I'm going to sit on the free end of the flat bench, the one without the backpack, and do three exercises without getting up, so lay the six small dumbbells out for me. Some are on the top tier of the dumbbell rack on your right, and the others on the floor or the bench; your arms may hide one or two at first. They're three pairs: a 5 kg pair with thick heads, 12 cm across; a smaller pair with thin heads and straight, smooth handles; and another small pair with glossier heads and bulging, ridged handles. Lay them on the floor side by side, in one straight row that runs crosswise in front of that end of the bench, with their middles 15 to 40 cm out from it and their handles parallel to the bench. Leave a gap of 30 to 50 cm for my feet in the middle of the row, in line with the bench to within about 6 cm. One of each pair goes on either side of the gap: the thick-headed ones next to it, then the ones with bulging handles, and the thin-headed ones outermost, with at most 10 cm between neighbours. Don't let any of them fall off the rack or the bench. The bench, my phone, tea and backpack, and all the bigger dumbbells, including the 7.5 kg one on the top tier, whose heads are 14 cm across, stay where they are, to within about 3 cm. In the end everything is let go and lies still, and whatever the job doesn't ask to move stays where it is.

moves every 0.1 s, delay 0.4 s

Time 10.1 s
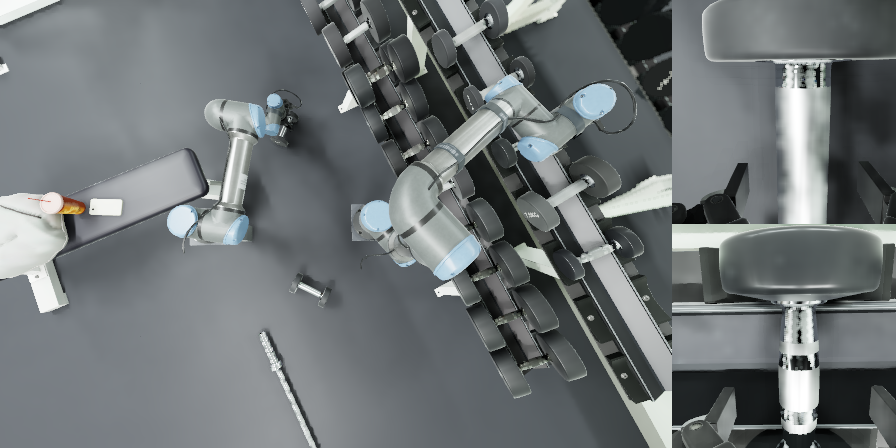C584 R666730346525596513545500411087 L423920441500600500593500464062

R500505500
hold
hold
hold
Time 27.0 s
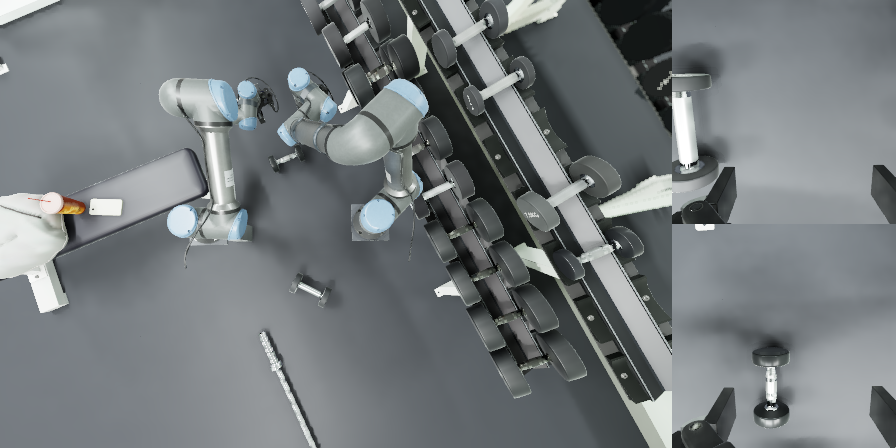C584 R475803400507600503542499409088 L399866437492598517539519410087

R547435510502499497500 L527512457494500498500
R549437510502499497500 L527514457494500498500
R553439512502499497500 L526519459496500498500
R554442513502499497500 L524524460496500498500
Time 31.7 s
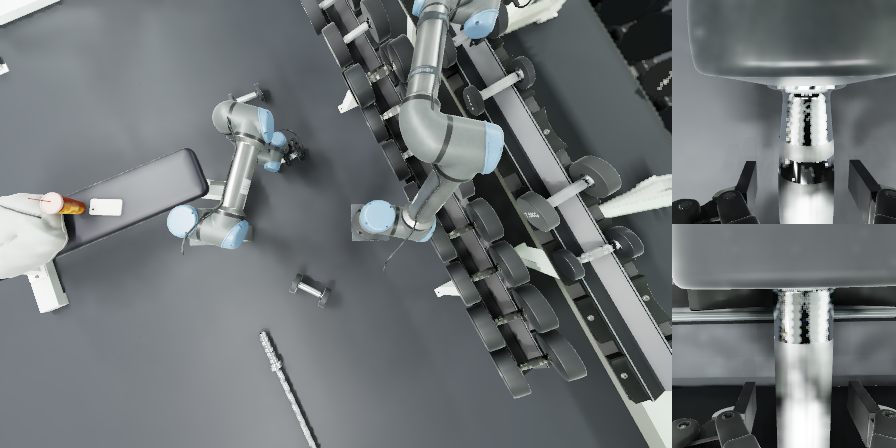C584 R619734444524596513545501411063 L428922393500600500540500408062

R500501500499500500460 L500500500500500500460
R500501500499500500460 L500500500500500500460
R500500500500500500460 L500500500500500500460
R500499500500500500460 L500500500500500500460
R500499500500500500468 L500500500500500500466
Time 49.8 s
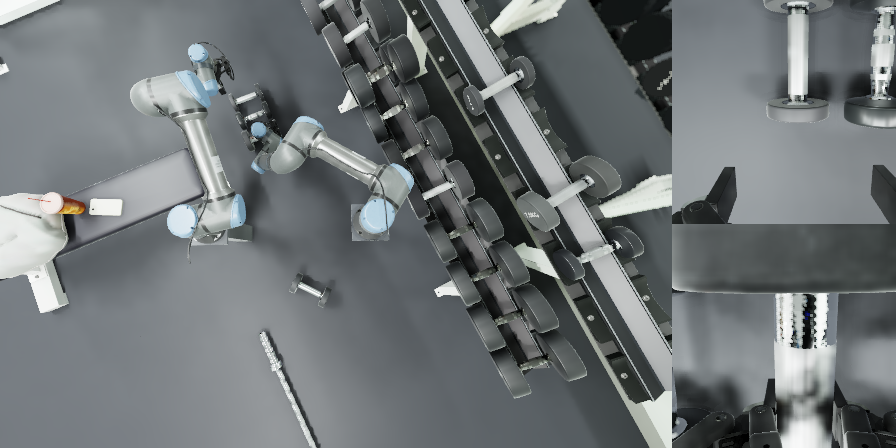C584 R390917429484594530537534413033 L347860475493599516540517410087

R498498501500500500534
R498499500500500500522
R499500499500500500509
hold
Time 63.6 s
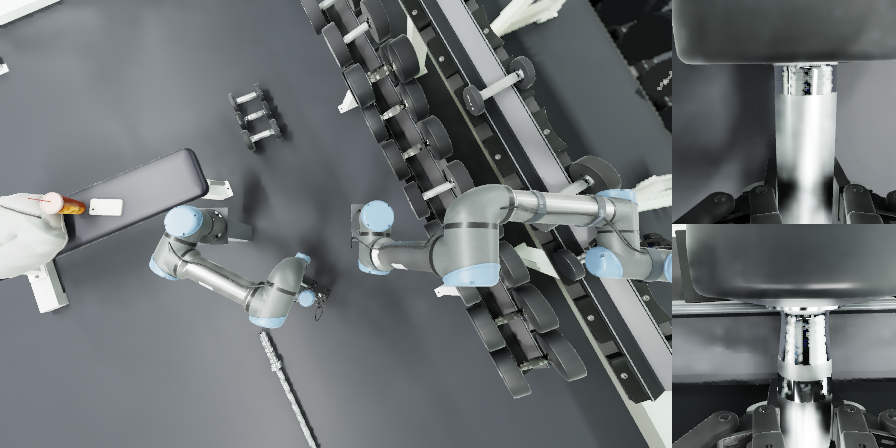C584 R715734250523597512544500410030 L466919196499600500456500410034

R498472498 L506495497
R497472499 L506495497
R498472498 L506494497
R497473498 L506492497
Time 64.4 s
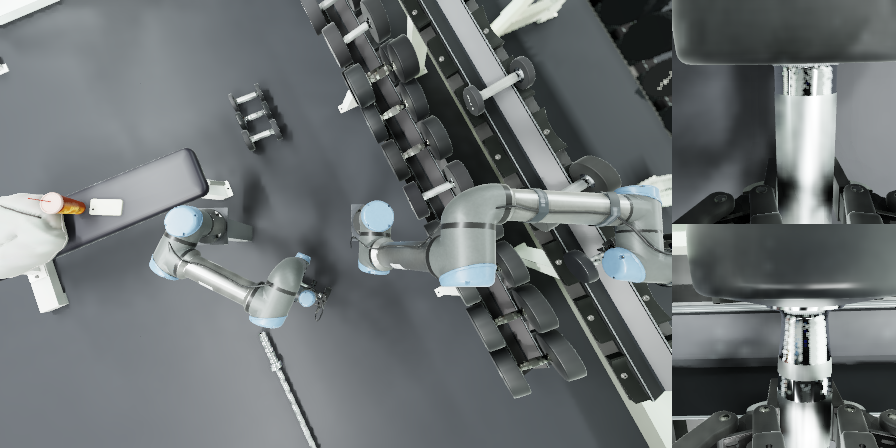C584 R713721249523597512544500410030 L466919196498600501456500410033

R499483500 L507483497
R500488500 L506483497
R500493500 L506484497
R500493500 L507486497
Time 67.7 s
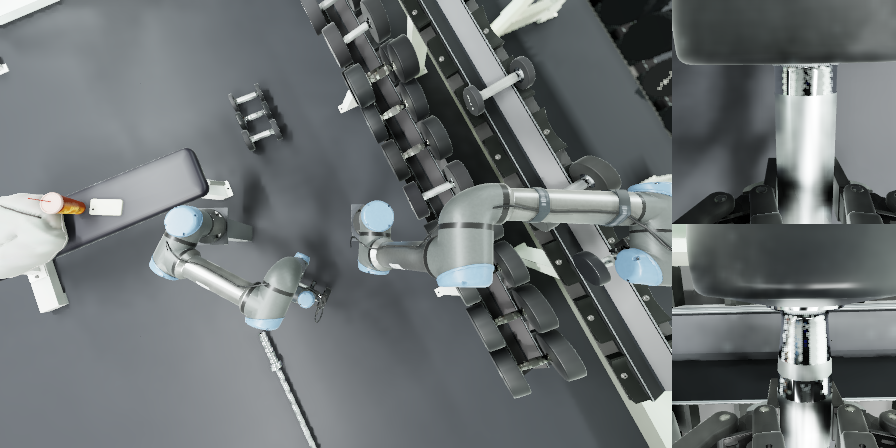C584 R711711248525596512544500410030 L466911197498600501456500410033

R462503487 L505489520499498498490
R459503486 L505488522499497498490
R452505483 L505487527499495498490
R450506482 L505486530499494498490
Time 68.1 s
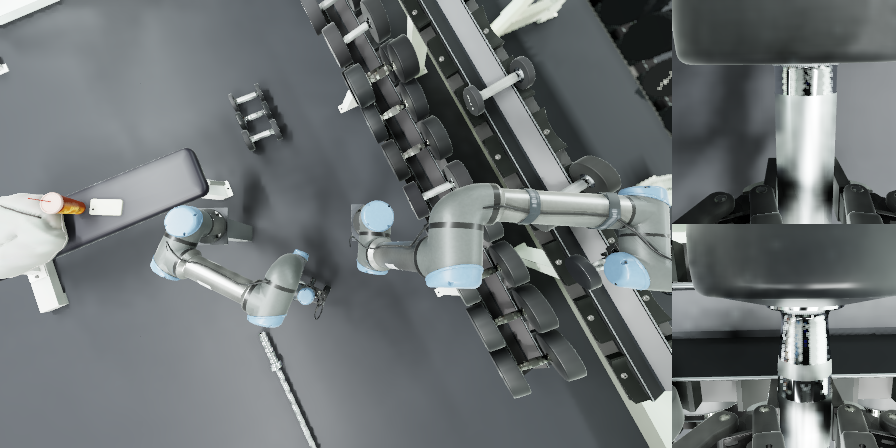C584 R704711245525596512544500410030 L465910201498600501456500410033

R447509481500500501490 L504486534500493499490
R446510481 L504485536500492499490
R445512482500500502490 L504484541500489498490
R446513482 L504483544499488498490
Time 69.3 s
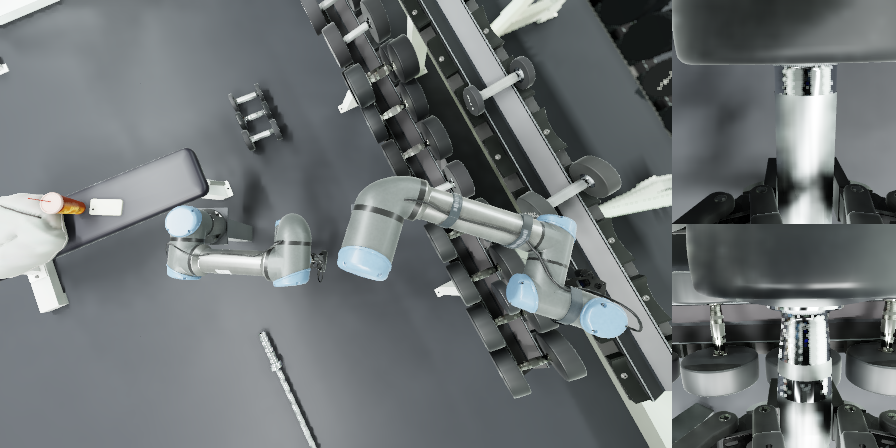C584 R648721225522597511544500410030 L462899243499600500490500400033

R451530486 L498488551500484498490
R451530485499500503490 L497488552500485498490
R451532486 L495490553501486498490
R453533487 L494491554501487499490
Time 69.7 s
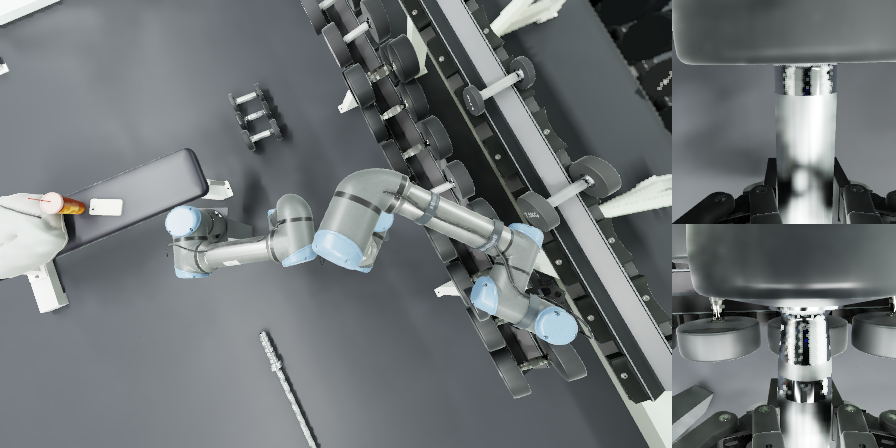C584 R627731218521597510544500410030 L460895262499600500513500401033

R453535488500501502490 L492494554501489499490
R454535489 L490497554500491499490
R454537489499501503490 L488500551500494498490
R454538490 L486503547500496499490
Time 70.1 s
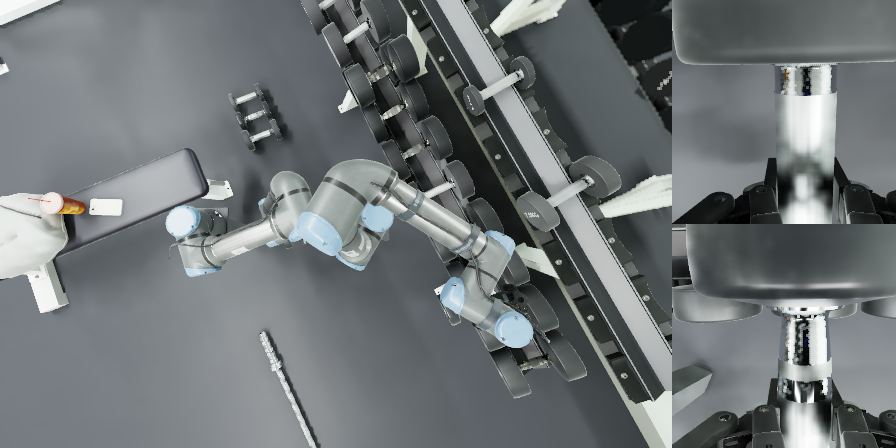C584 R609742212519598509544500410030 L457892282500600501531501405033

R455539491 L484507542
R455539492500500502490 L483509540
R455539493 L483513536
R454540494500500503490 L483514532
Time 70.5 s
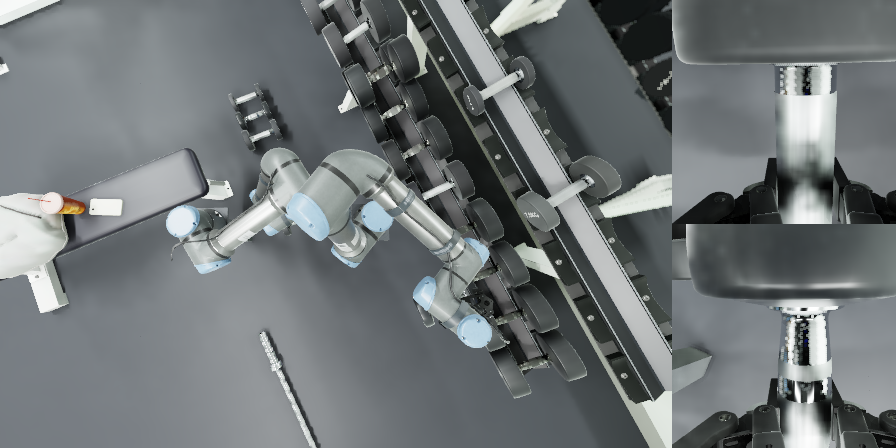C584 R593755208517598508543499410030 L451892300500600500540500408033

R455540495500500503490 L485516527
R457540496500500503490 L486517524
R460537497 L489518518
R462534498500501502490 L491518515
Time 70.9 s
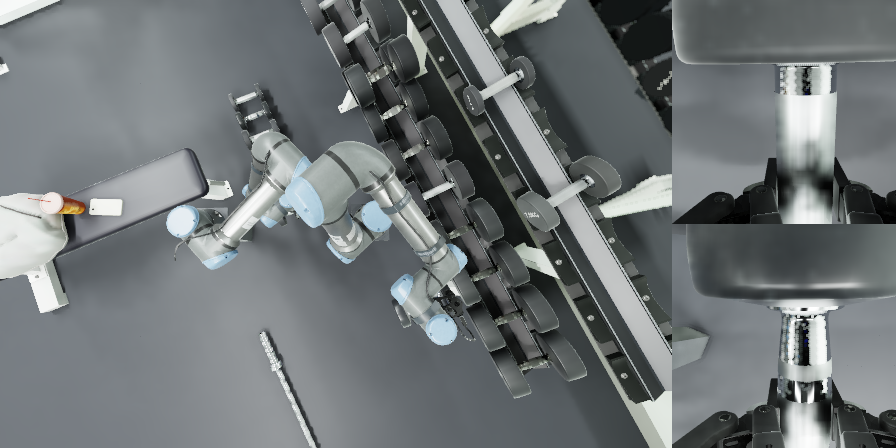C584 R576768205516599507543499410030 L444897313500600500540500408033

R466530499 L495519510
R468528500500501502490 L497520508
R472524501 L500520504
R474522502500500502490 L501519504
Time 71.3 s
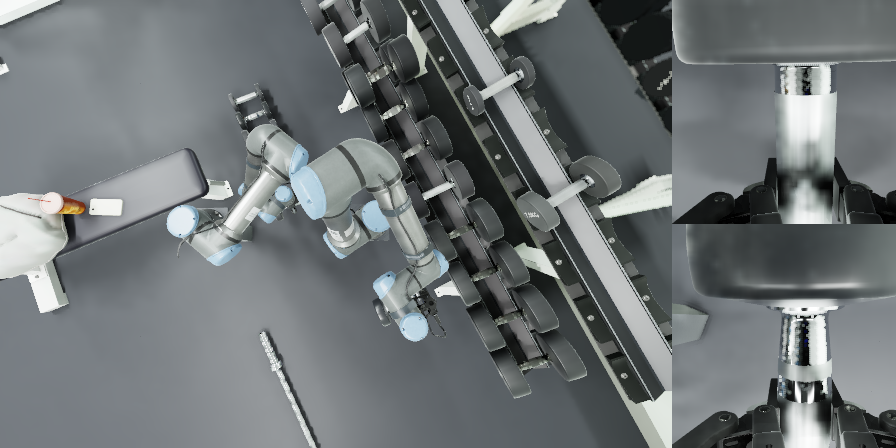C584 R562781203514599506543499410030 L438904320500600500540500408033

R479517502 L502516503
R482516503 L502513503
R487512502 L502509502
R489511503 L503506503
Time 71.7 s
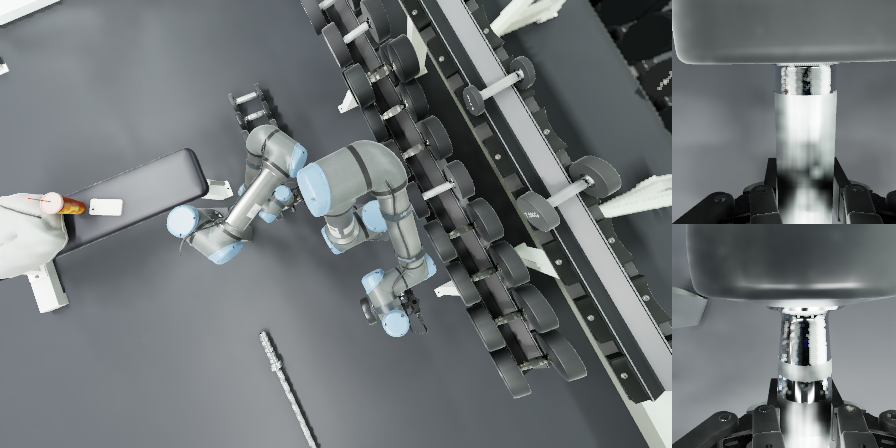C584 R552789202512599505542499409030 L437911321500600500540500408033

R494506502 L502502502
R496504502 L503500502
R499503502 L502499502
R499503502 L502499502
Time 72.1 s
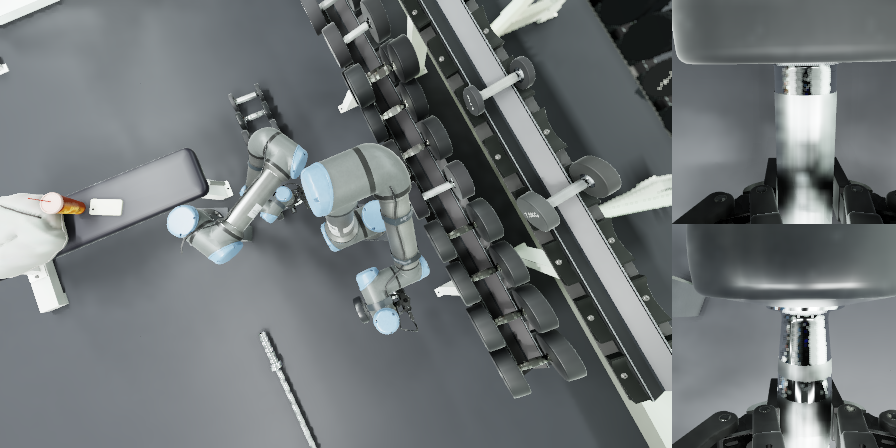C584 R546793202512599504542499409030 L437917321500600500540500408033

R499502502 L502498502
R499503502 L502498502
R499503502 L502498502
R499502502 L502498502
R499502502 L502498502
R499502502 L502498502
R499503502 L502498502
R499503502 L502498502
R499502502 L502498502
R499503502 L502498502
R499503502 L503498502
R499503502 L503498502
R499502502 L502498502
R499502502 L502498502
R499502502 L502498502501500499540
R499502501 L502498502501500499540
R499502501 L502496502500500499540
L501492501499500500540
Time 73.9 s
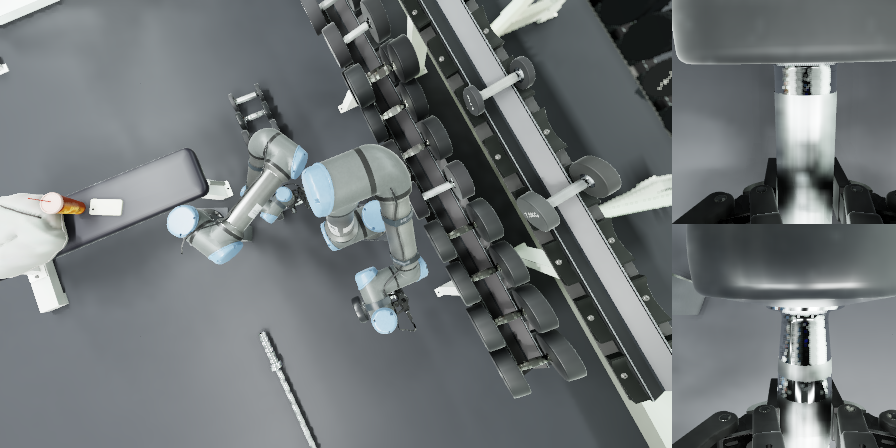C584 R545794202512599504542499409030 L437917321500600500540500408033

L502499501500500500536
L502499501500500500524
L502499501500500500512
hold
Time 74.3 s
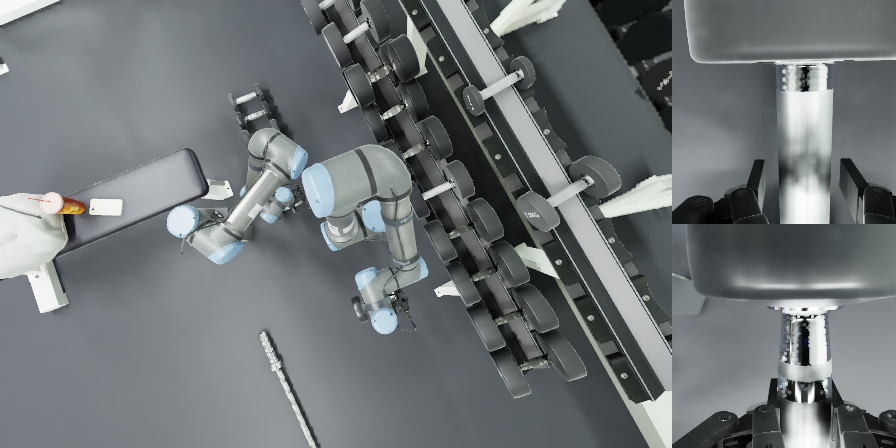C584 R545794202511599505542499409030 L437917322500600501540500408058

L501499501
hold
hold
hold
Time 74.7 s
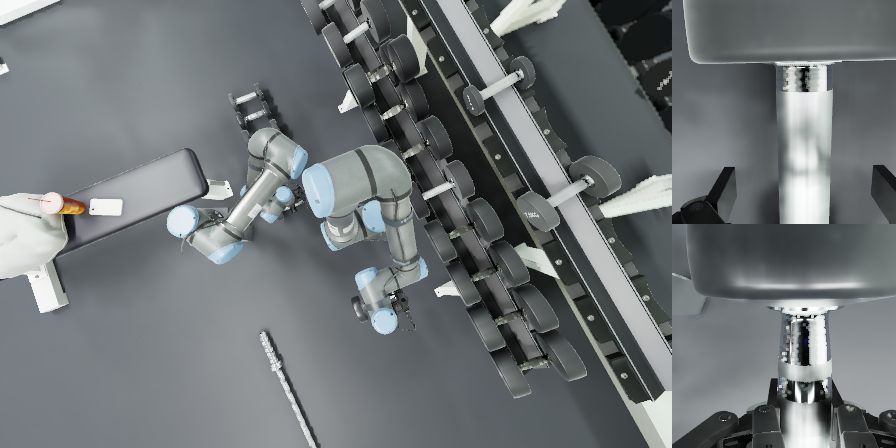C584 R545794203511599505542500409030 L437917322500600500540500408087

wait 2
L501492501
L501484500
L500472500
L499466500
L495458504
L492454507
L483451514
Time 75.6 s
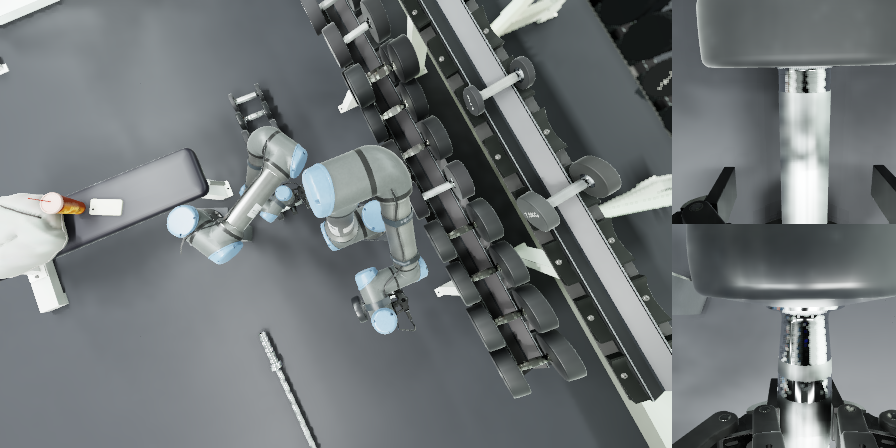C584 R545794203511599505542500409030 L438913322500600500540500408087

L478451519
L473456523
L475461522
L477469519
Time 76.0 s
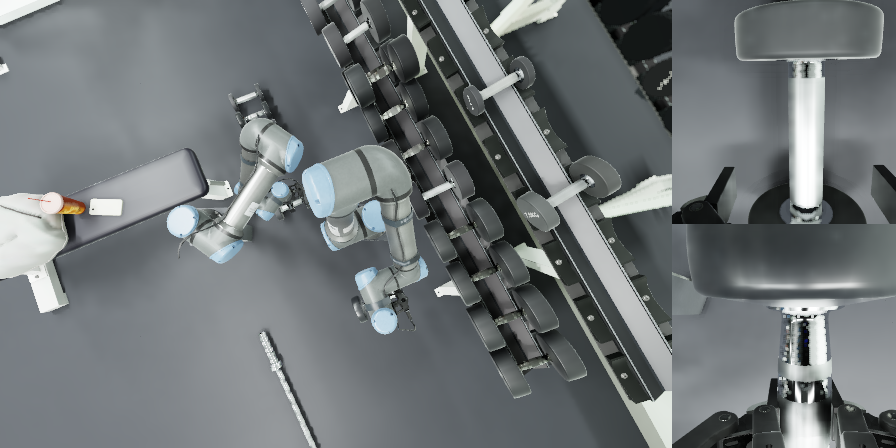C584 R545794203511599505542500409030 L435895324500600500540500408087

L480473516
L485481512
L488485509
L494493505
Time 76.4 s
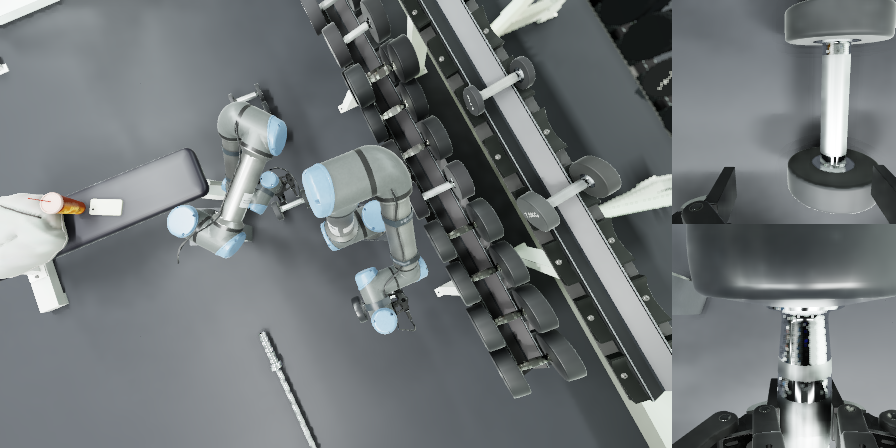C584 R545794203511599505542500409030 L426882331500600500540500408087

L497497502
hold
hold
R496503500500500501490 L497495503
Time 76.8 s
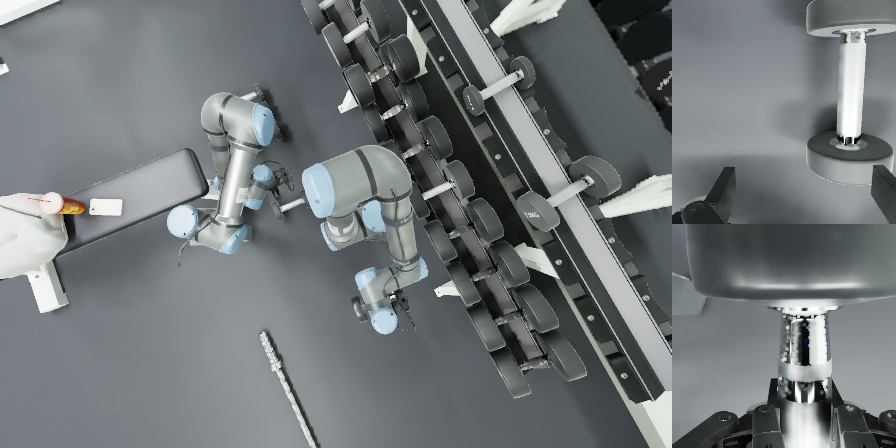C584 R545794203511599505542500409030 L420874336500600500540500408087

R491507501 L493491506
R482513501 L486483510
R478516501499500501490 L483480512
R470521502 L477474516
R466523504499500502490 L474471519
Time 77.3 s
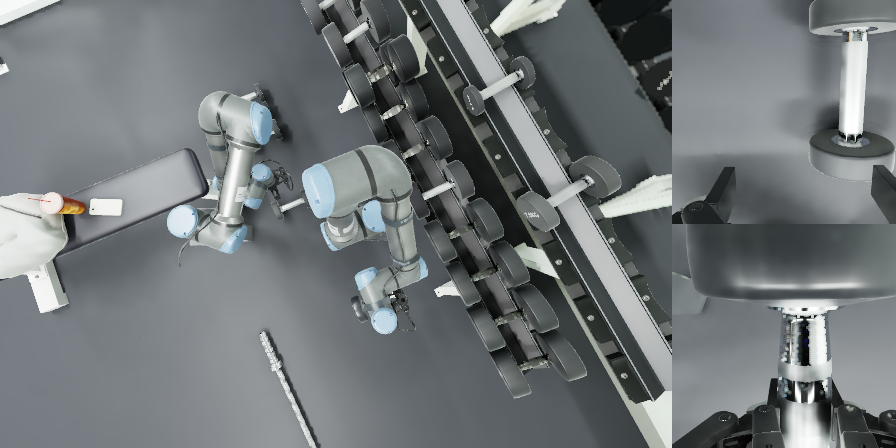C584 R544795203511599505542500409030 L419873336500600500540500408087

R456529507 L467465522
R453532508499501502490 L464462524
R447535512 L460460525
R446536515499501502490 L458459525
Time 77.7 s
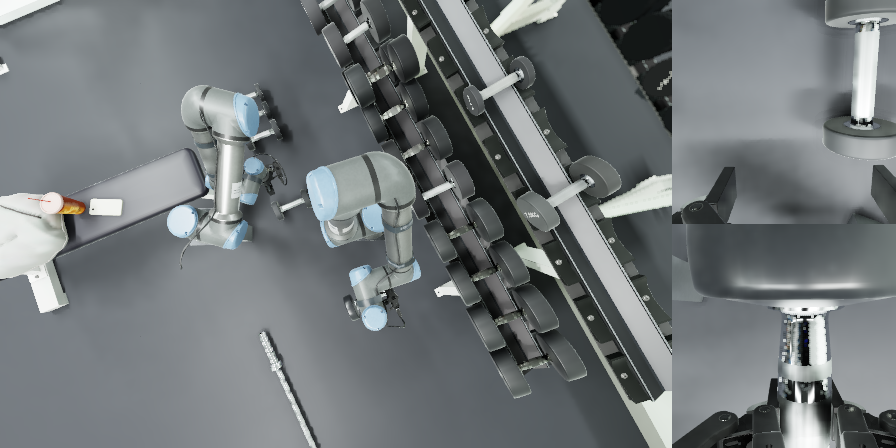C584 R533803204509600504542500409030 L411864342500600500540500408087

R445537520 L456459523
R447537522499500502490 L455460521
R449537525 L454462520
R451538528499500502490 L453462519
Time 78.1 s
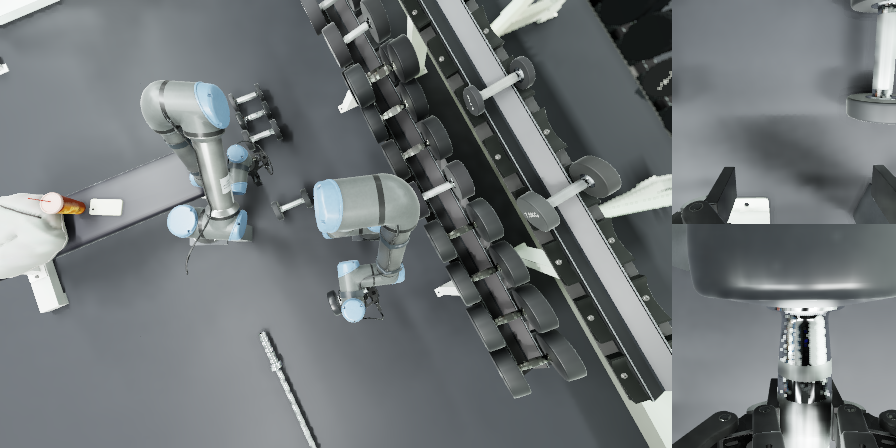C584 R515815207507600503541500409029 L397850351500600500540500408087

R454539532500500502490 L452463518
R456540535500500502490 L451464518
R460542537500501502490 L449465517
R463543539 L448466516
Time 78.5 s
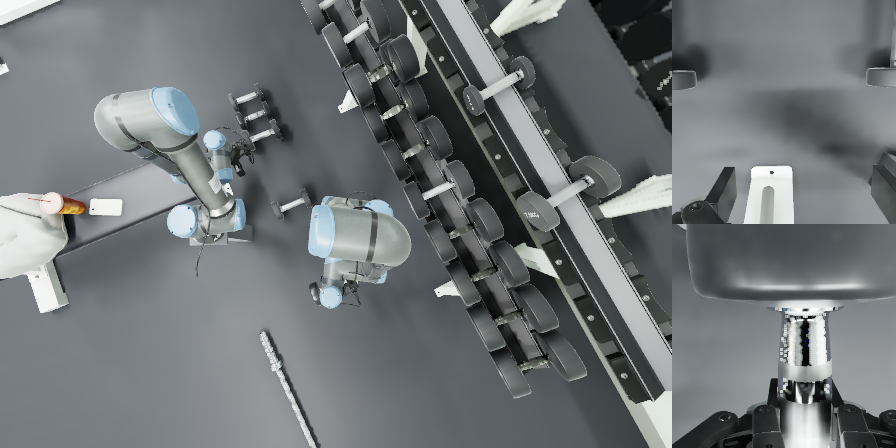C584 R498827214505600502541500409029 L382837357500600500540500408087

R467544541499500502490 L447467515
R468544542 L448468515
R473545544 L447469515
R474546544500501501490 L446469516
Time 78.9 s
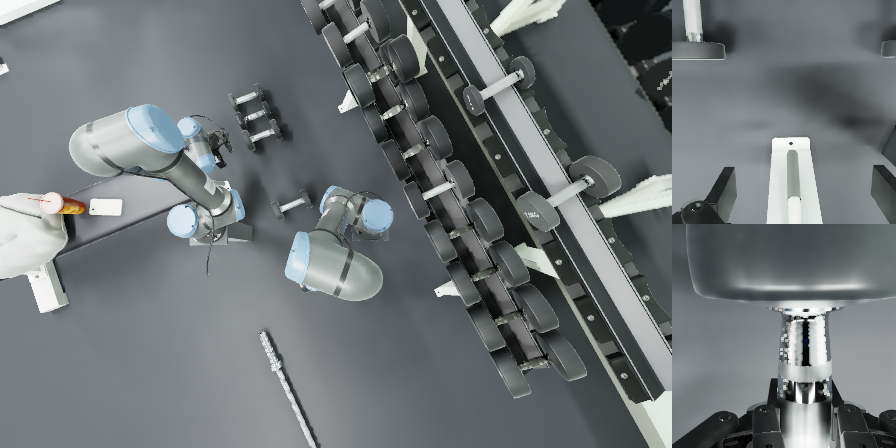C584 R482842227503600501540500409029 L364824363500600500540500408087

R478547545 L445471515
R478547545500501502490 L445471515
R481548545 L444473514
R482548546 L444473515
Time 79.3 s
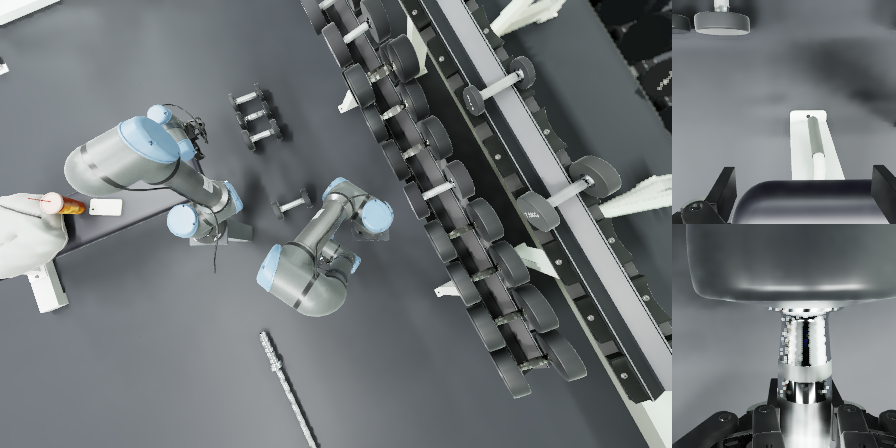C584 R469860244501600500540500409029 L342811369500600500540500408087

R484549545 L443475514
R485549545 L443476514
R487549543499500500490 L443477513
R488547542 L443477513
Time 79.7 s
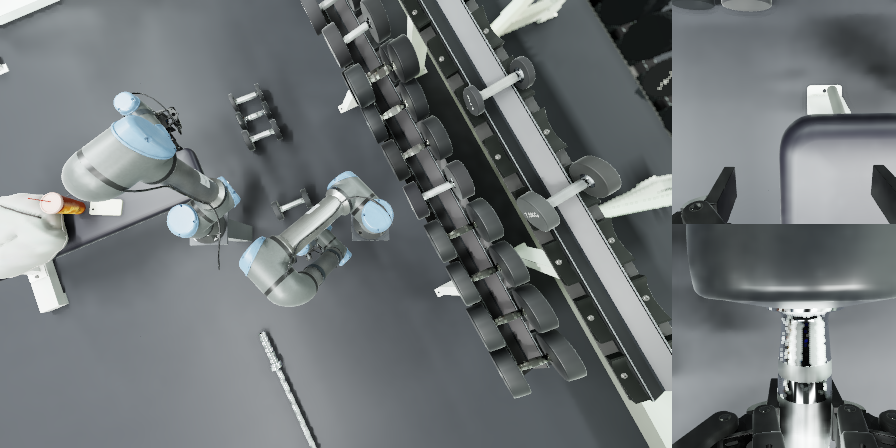C584 R461878260499600500540501408029 L321800374500600500540500408087

R491544536 L446479512
R492542532 L448480511
R495539522 L455483509
R496536517 L459484508
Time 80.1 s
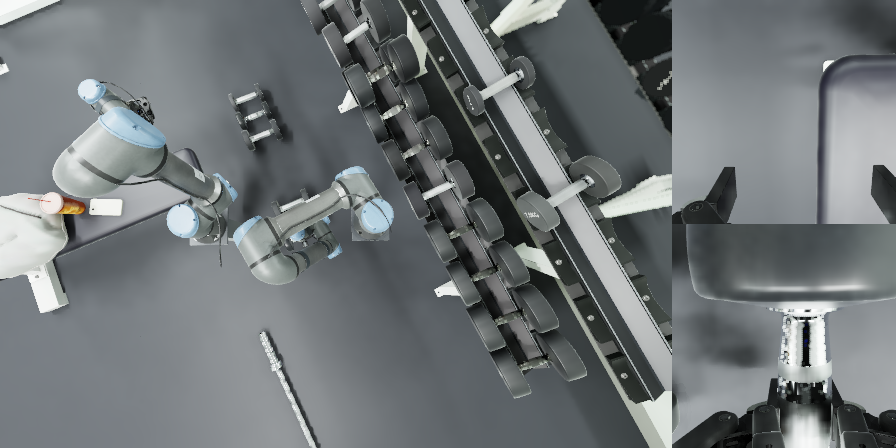C584 R456894274499600500540500408029 L302793378500600500540500408087

R499531508 L467488507
R500527505 L471490506
R501520501 L478493505
R501515501 L482494504
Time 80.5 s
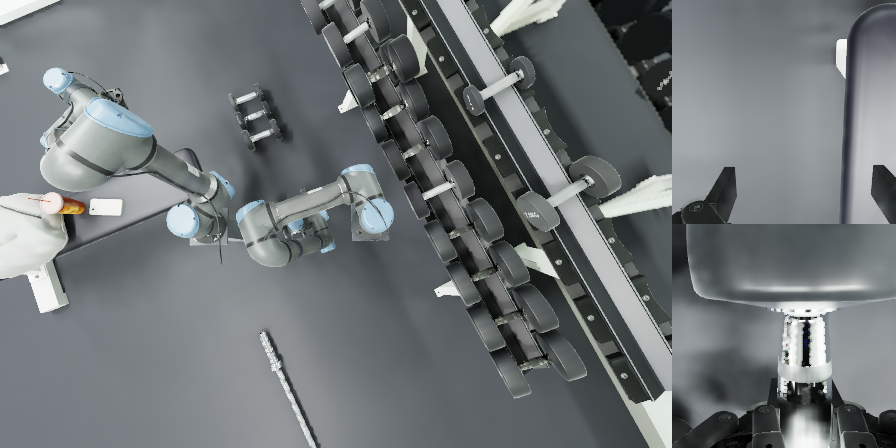C584 R453909285499600499540500408030 L284785382500600500540500408087

R501507500 L491497502
R501503500 L496499500
hold
hold
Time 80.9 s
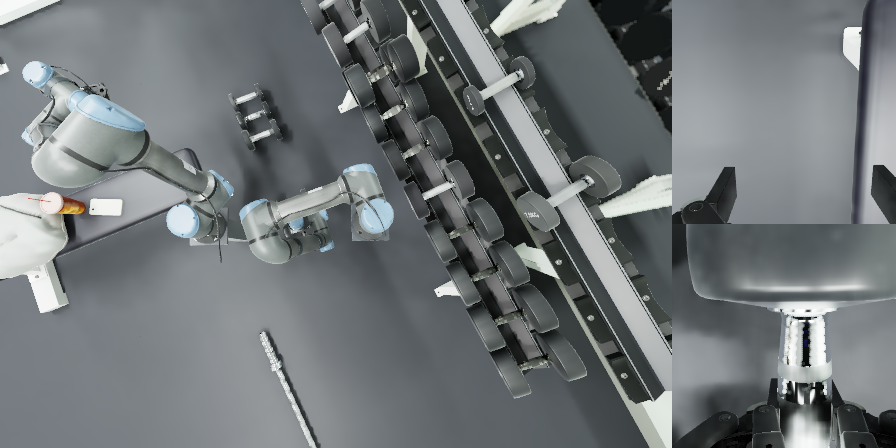C584 R452919287499600499540500408030 L273781384500600500540500408087

R501500500500500500540
R501500500500500500540
R501499500500500500540
R502500500500500500540
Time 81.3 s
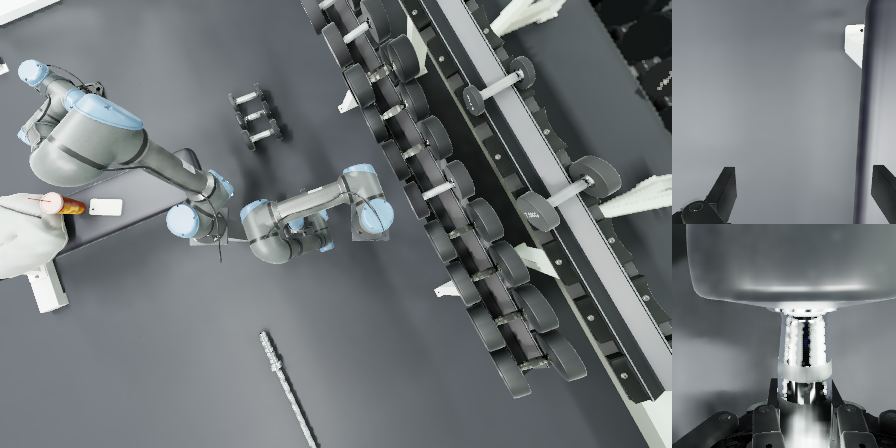C584 R452920287499600499540500408029 L272781384500600500540500408087

R502491500500500500537
R501483500500500500525
R502468499500500500513
R501459497
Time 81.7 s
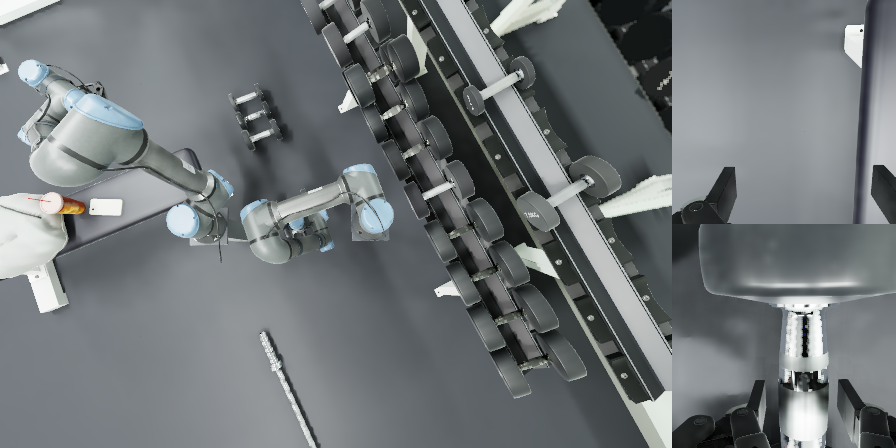C584 R452920287499600499540500408057 L272781384500600500540500408087

R504452487
R506452478
R511452463
R513450454
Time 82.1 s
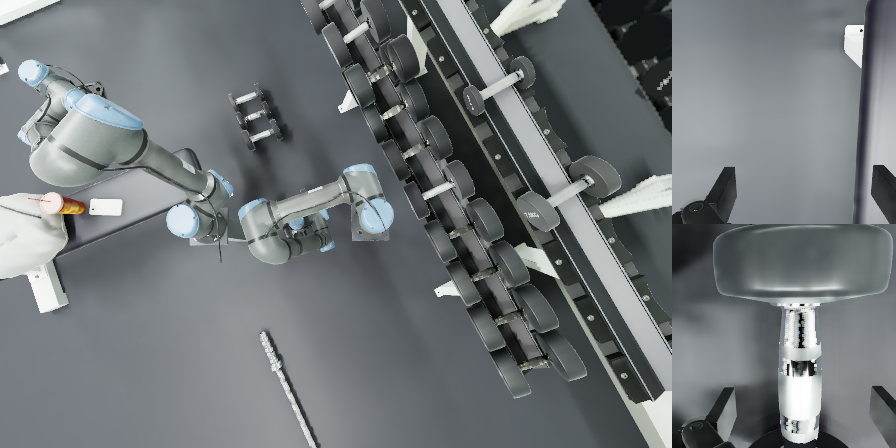C584 R453910286499600499540500408087 L272781384500600500540500408087

R517451445
R519451443501500499500
R522453442
R524453442
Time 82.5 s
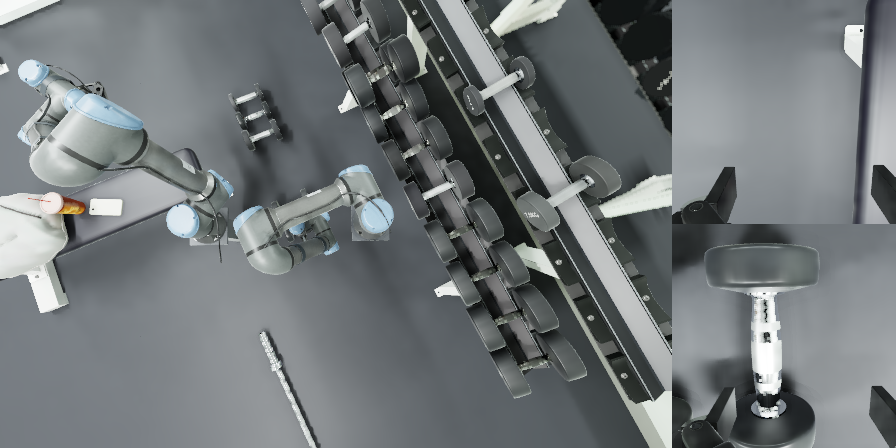C584 R456894277499600499540500408087 L272781384500600500540500408087

R527455444
R529455444500499499500
R533456446
R536456447501499498500
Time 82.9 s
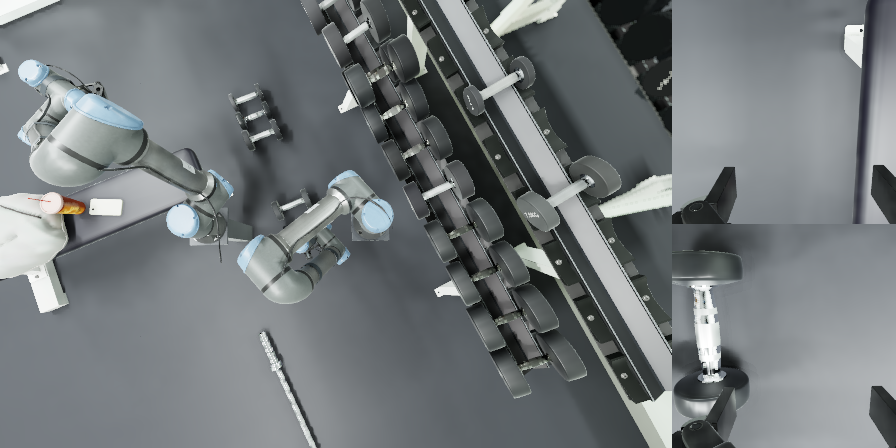C584 R463876256500600500540500408087 L272781384500600500540500408087

R537461455
R535464459
R532472469
R528475474
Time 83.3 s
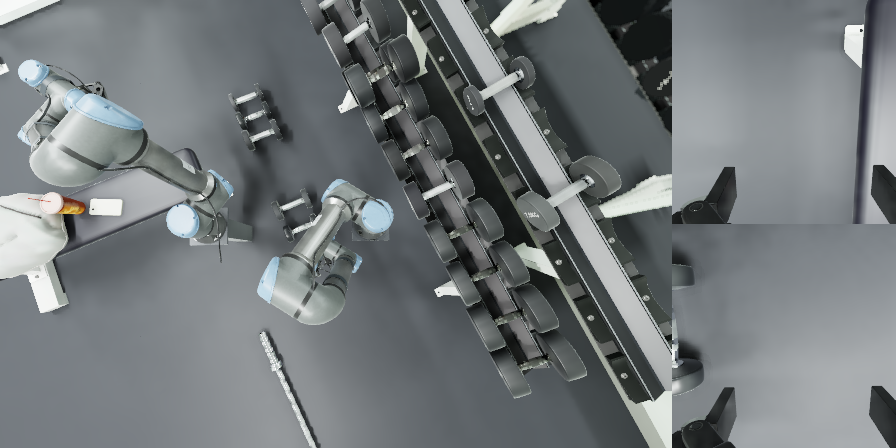C584 R476858233501600500541500409087 L272781384500600500540500408087

R522483484501500499500
R518486487
R509494494
R504497497
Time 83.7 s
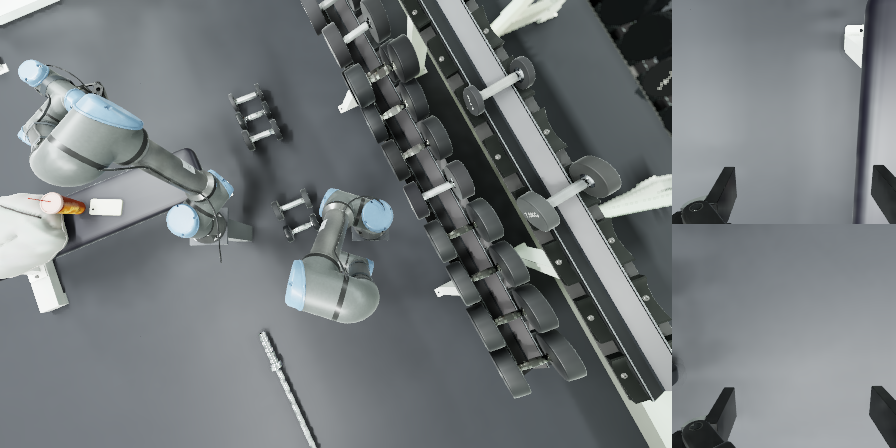C584 R487847221501600501541500409087 L272781384500600500540500408087

hold
hold
hold
R507496496
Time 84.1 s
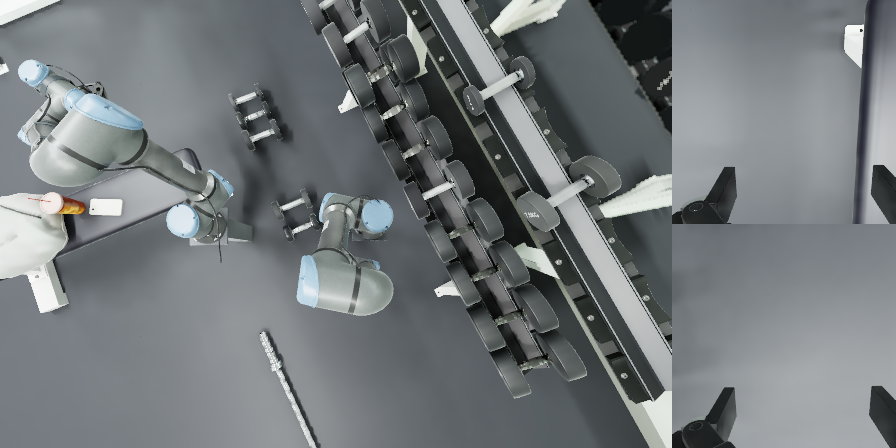C584 R493843217502600501541500409087 L272781384500600500540500408087

R513491492
R525482485500500499500
R532478482
R545470478500500498500
R553467478
R562463479501499498500
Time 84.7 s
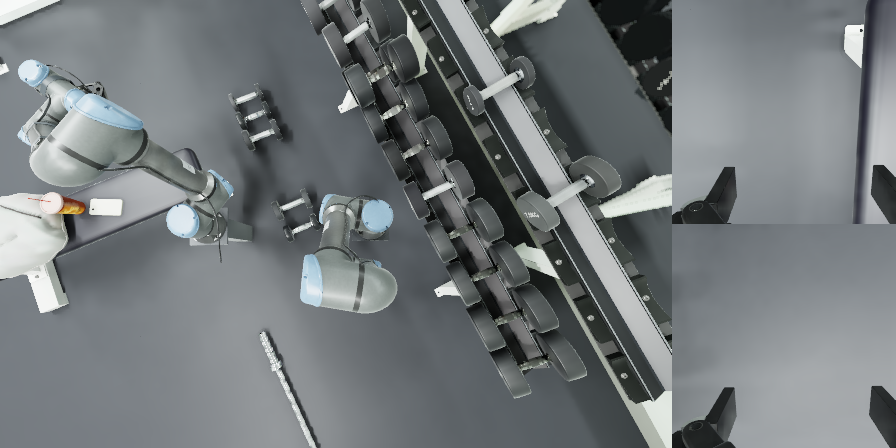C584 R496840215502600501541500409087 L272781384500600500540500408087

R566463482
R568461487501499498500
R569461491
R570461498501500497500
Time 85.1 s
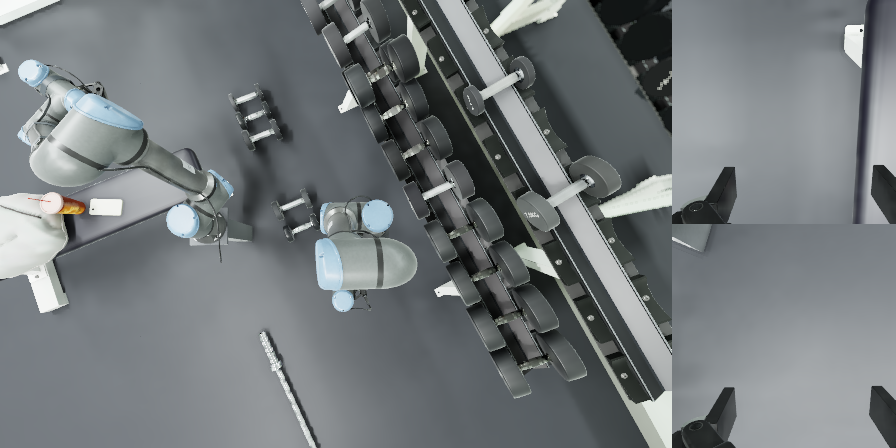C584 R516828207504600502541500409087 L272781384500600500540500408087

R571462502
R570461508501499497500
R569461512
R566460519501499498500
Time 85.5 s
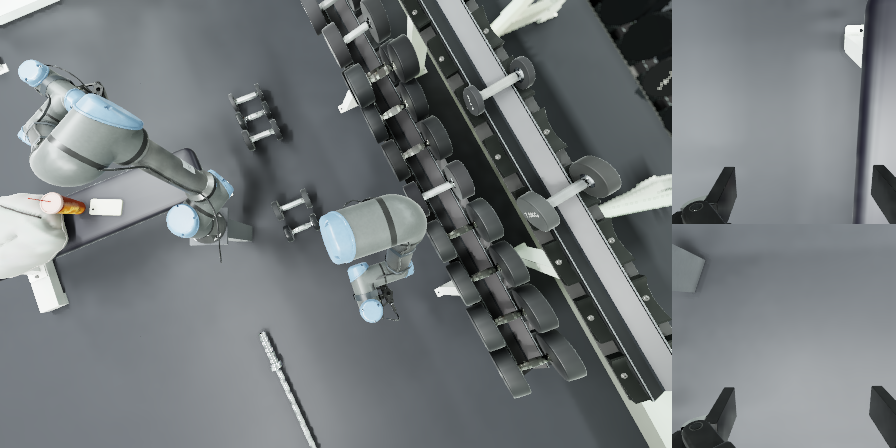C584 R538816204506600503542500409087 L272781384500600500540500408087

R565460523501500498500
R562459529501499497500
R560458533
R555457540501499498500
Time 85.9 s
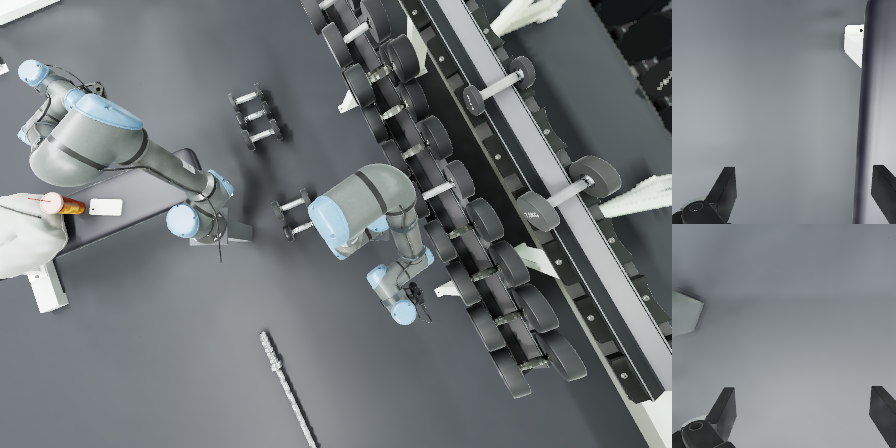C584 R567800209509599505543500410087 L272781384500600500540500408087

R552457543501500498500
R548457548501500497500
R545458550
R540458554501499498500
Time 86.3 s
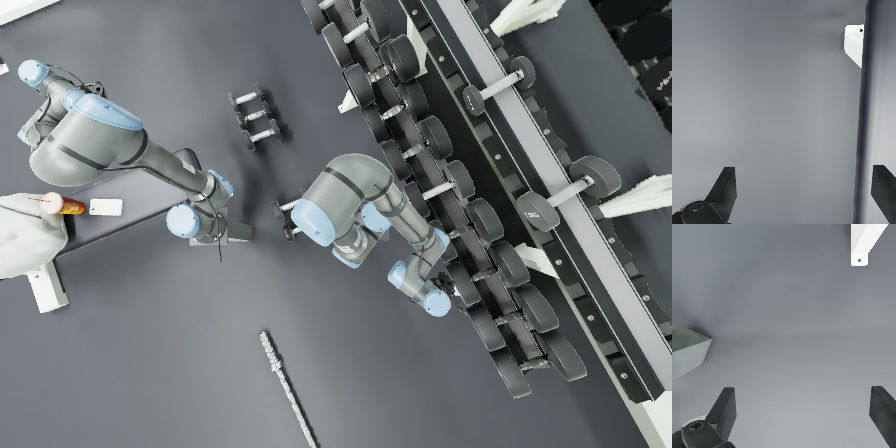C584 R586786219512599506543500410087 L272781384500600500540500408087

R537458557
R533459560501499498500
R530460562501500498500
R527461564501500497500
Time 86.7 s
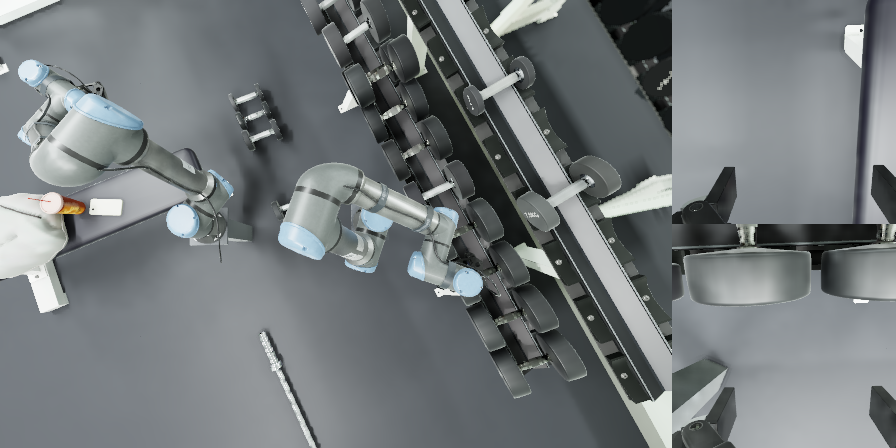C584 R605769240515599507544500410087 L272781384500600500540500408087

R525461566
R522463567501499498500
R520464568
R517465569501499498500
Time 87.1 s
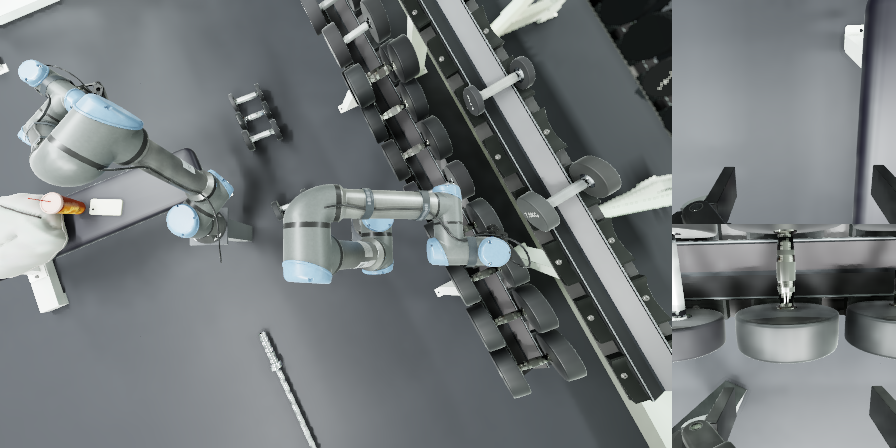C584 R616754263517598509544500410087 L272781384500600500540500408087

R516465570
R514466570501500498500
R514467571
R512468572501500498500
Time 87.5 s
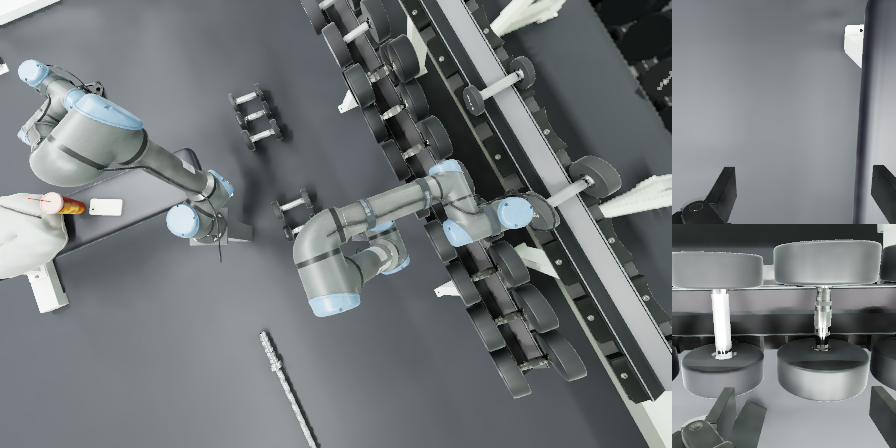C584 R623742285519598510545500411087 L272781384500600500540500408087

R511469572
R509470572
R508470573500499499500
R507470574
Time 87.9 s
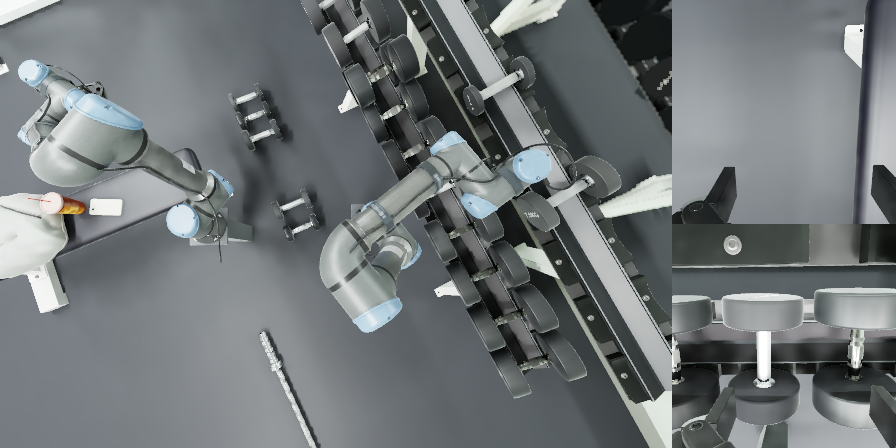C584 R628728315522597511545500411087 L272781384500600500540500408087

R506471574
R506472574
R505473573500500499500
R504475568
